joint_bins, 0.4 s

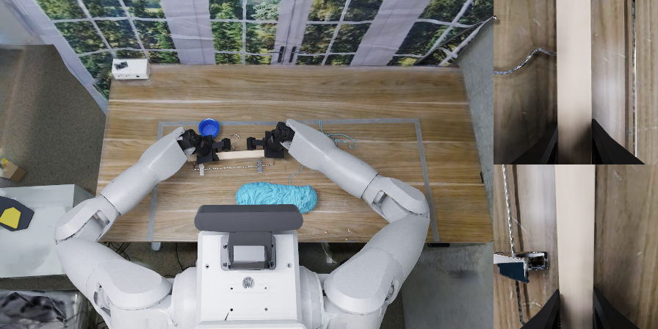R joints -43 -42 71 93 4 -39 60, 520 -89 20, -1 27 -96, 100 5 1, 27. L joints 31 44 -58 -95 -1 34 56, 509 108 17, 3 -42 -91, -100 -5 -1, 27. Camera 48 10 1371, 30 -1 -95, -1 -100 1

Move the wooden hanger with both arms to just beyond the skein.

128 128 127 128 127 126 128 152 129 128 128 129 128 126 130 152
